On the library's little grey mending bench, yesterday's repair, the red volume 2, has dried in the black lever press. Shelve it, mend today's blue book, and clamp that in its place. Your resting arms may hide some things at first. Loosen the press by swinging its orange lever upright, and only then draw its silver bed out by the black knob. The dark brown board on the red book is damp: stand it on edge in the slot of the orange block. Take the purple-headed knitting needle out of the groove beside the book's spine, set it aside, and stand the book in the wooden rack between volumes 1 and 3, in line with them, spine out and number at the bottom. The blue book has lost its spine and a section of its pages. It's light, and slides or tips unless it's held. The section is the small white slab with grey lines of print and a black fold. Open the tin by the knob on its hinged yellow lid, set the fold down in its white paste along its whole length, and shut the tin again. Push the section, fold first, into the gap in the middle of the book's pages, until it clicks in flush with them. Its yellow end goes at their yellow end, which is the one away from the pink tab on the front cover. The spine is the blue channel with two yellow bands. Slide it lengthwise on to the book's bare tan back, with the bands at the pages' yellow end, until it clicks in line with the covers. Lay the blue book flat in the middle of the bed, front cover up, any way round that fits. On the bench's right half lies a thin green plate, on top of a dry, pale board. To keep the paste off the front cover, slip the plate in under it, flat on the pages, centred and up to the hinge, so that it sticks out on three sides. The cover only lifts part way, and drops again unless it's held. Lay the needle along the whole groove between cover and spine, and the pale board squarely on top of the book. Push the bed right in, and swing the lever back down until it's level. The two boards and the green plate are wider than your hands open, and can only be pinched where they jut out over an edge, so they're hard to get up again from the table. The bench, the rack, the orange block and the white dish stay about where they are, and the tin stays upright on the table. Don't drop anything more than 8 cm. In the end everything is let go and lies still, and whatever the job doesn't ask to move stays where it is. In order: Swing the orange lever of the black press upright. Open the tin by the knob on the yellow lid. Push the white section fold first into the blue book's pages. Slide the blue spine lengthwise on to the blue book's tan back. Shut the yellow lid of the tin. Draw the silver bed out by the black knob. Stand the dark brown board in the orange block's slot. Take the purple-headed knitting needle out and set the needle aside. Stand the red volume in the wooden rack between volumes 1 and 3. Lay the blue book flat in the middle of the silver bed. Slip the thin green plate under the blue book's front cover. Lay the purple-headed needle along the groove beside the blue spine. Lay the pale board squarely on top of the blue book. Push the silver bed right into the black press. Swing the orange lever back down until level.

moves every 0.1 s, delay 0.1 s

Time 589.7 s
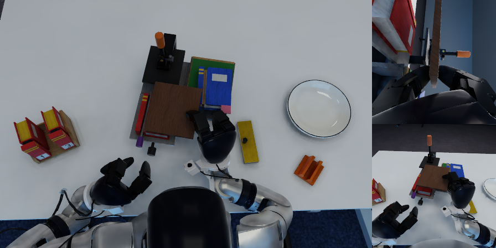C570 R502668319445506583489401500006e552695268 L468684295547524585583456467037e416665242

R524480495
R525482496501500498497
R529482495500501497497
R537479494500502494497e530474475
